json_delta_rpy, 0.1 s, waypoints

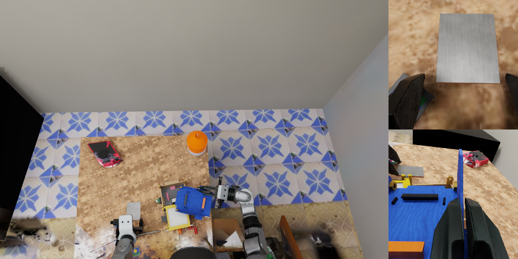R 316 -32 128, 23 97 -11, 96 -20 21, 3. L 229 240 18, 71 3 -70, 4 -100 0, 68. Camera 73 13 1146, 44 -3 -90, -3 -100 2

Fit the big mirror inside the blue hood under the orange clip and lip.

{"right": {"position": {"x": 0.2, "y": -0.3, "z": 0.1}, "rotation": {"roll": 0.1, "pitch": -0.1, "yaw": 0.4}, "grip": 0.00}, "left": {"position": {"x": 3.0, "y": 0.6, "z": -4.9}, "rotation": {"roll": -0.5, "pitch": -0.2, "yaw": -0.8}, "grip": 0.83}}
